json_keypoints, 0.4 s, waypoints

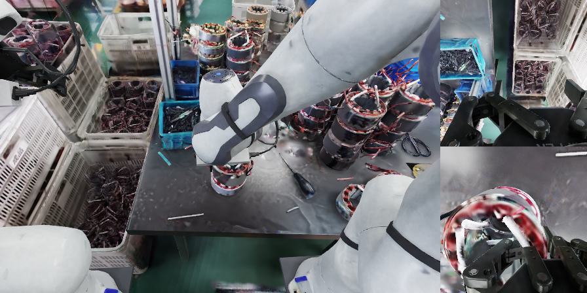R 337 -34 96, 0 -1 -100, -4 100 -1, 25. L 349 356 383, 45 -3 -89, -1 100 -4, 88. Camera -105 -1 719, 65 -6 -76, -6 -100 3
{"right": {"points": [336.6, -32.7, 215.6, 338.1, -55.9, 95.7, 336.3, -11.2, 95.4]}, "left": {"points": [294.6, 359.5, 489.8, 348.3, 410.2, 380.8, 349.0, 301.9, 384.7]}}

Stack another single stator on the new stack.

{"right": {"points": [334.1, -32.5, 228.9, 336.6, -76.7, 109.1, 333.3, 11.3, 108.8]}}
